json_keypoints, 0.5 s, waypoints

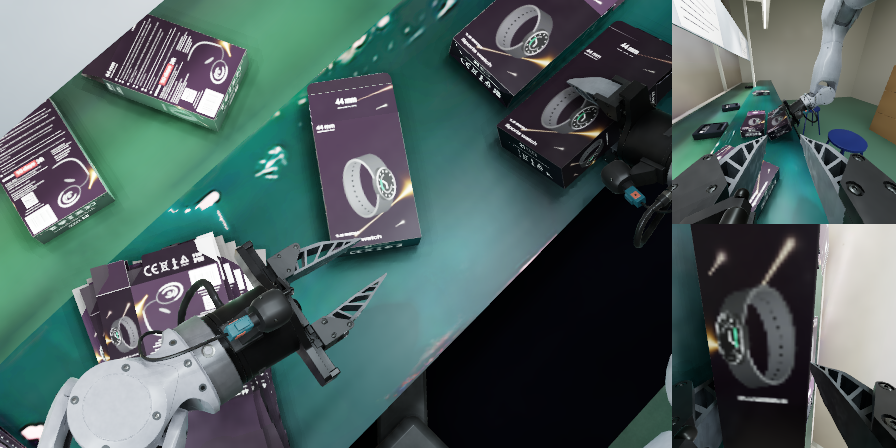R 250 -465 44, 87 -4 -50, 50 -2 87, 56. L 270 -124 199, -16 -97 -20, -99 16 0, 39. Camera 171 9 983, 18 -18 -97, -70 -71 0
{"right": {"points": [145.8, -460.1, 103.8, 230.8, -463.7, 11.0, 268.8, -465.4, 77.1]}, "left": {"points": [289.2, -8.3, 222.8, 241.3, -119.7, 198.8, 299.3, -129.1, 198.8]}}

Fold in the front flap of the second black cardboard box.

{"right": {"points": [115.9, -459.3, 102.1, 201.1, -462.9, 9.5, 238.8, -464.7, 75.4]}, "left": {"points": [289.0, -8.4, 222.6, 240.5, -119.6, 198.5, 299.7, -129.3, 198.6]}}
